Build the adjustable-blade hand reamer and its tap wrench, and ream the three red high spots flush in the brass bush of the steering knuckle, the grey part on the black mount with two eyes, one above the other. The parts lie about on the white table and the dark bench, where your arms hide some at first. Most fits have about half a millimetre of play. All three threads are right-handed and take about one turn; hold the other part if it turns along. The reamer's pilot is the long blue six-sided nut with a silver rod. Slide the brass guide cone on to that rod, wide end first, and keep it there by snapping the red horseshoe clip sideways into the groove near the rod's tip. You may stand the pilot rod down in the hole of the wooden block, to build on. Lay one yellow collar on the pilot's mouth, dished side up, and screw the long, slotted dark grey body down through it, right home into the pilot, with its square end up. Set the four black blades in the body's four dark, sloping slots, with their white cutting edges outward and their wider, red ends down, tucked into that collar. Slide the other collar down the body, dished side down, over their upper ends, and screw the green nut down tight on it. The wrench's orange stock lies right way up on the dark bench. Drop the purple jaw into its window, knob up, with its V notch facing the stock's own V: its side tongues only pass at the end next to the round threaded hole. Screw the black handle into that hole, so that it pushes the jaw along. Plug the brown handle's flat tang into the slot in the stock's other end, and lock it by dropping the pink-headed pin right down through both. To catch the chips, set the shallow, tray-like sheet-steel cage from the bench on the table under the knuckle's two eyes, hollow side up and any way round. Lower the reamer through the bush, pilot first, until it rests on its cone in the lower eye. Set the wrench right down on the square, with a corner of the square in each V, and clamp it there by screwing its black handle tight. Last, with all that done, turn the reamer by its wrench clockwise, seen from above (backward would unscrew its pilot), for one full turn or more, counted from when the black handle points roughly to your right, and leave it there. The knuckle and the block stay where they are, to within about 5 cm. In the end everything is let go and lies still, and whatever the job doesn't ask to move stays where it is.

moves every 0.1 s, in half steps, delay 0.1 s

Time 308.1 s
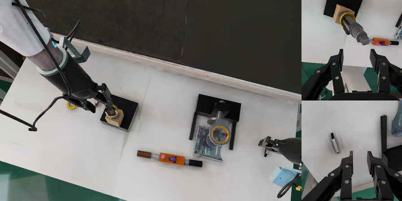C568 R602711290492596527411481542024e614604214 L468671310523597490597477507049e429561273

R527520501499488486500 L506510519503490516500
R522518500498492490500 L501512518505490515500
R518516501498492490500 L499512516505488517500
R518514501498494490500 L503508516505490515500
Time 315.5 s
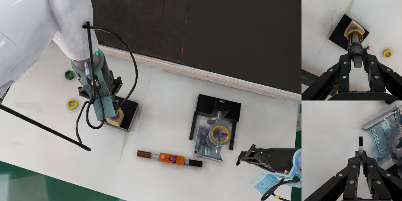C568 R581716280467592518430463560006e613609213 L468676316500600500404500471021e441566276

R450484481492512520495
R439480479490514524495
R445482478492512520495
R449484477490512520495
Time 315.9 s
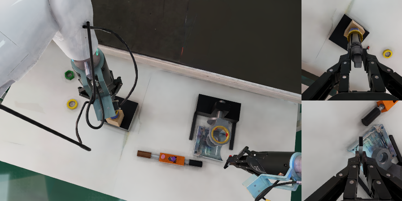C568 R569712277454587516442457569006e613610212 L468676316500600500404500471021e441566276

R439480477488510523495
R441482481488510521495
R436480494492510520495
R431480503492510522495
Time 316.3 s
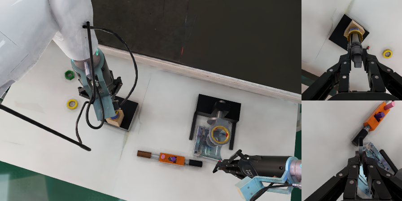C568 R558709273443581514454455577006e613612211 L468676316500600500404500471021e441566276

R434482506494510520495
R434484517494510520495
R434484529495510519495
R431482533497512519495
